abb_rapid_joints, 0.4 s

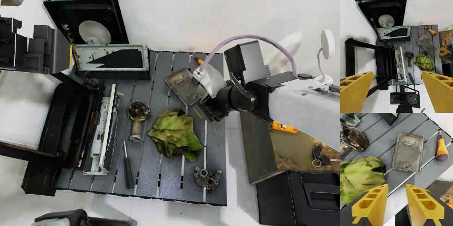R joints 22 97 57 -20 -16 -25, 349 -37 67, 33 45 -83, 79 -62 -2, 34. L joints 12 76 98 -83 7 12, 275 267 318, 50 -2 -87, -3 -100 0, 94. Camera 67 9 560, 44 9 -89, 10 -99 -5
T_ROB_R: MoveAbsJ [21.5,97.4,56.8,-19.8,-16.2,-25.5], vmax, fine, tool0;
T_ROB_R: g_MoveTo 34.3;
T_ROB_L: MoveAbsJ [11.7,75.9,98.4,-83.4,7.2,12.0], vmax, fine, tool0;
T_ROB_L: g_MoveTo 94.0;

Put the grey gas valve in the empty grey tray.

T_ROB_R: MoveAbsJ [27.1,87.7,56.5,-35.1,-10.3,-27.4], vmax, fine, tool0;
T_ROB_R: g_MoveTo 62.3;
